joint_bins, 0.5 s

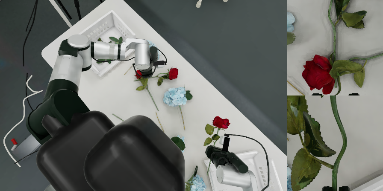R joints -25 -78 33 -108 -64 50 -82, 333 -332 175, 26 14 -95, 49 -87 0, 4. L joints -55 57 -49 -90 62 71 80, 384 234 157, 9 -7 -99, -55 -83 1, 24. Camera 153 20 1056, 13 13 -98, 72 -69 0

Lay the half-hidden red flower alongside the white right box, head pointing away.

115 141 123 144 129 141 137 0 128 128 128 128 128 128 128 70
